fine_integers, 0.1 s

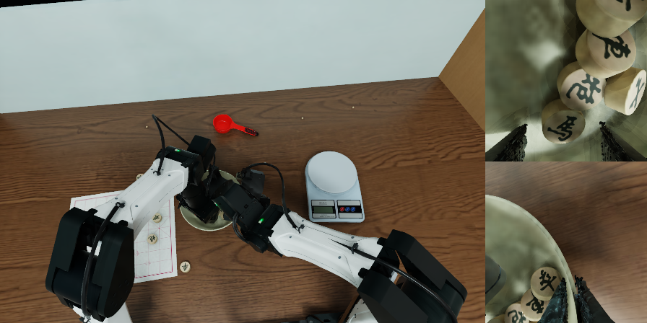R 322 -28 100, 66 8 -74, -14 -96 -24, 7. L 301 66 70, -10 -14 -98, -69 -70 17, 41. Camera 23 -15 813, 50 -3 -87, -10 -99 -2
32224,-2765,10037,-27623,3250,-10362,750,30113,6635,6956,27478,-11268,-547,4087

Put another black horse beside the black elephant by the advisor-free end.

32229,-2770,10053,-27607,3258,-10373,0,30011,6634,6246,27601,-10992,-735,4164
